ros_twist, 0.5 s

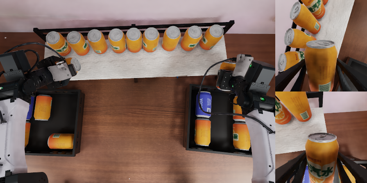R 509 -350 157, 60 -7 -80, -9 -100 2, 65. L 516 284 189, 55 -36 -75, -83 -33 -46, 66. Camera 297 -4 849, 19 2 -98, 1 -100 -1

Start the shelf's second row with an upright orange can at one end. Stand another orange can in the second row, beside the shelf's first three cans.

right_twist: {linear: {x: 0.058, y: 0.043, z: 0.057}, angular: {x: -0.04, y: -0.64, z: 0.03}}
right_gripper: {position: 0.025}
left_twist: {linear: {x: 0.042, y: -0.107, z: 0.030}, angular: {x: -0.56, y: -0.34, z: 0.30}}
left_gripper: {position: 0.024}
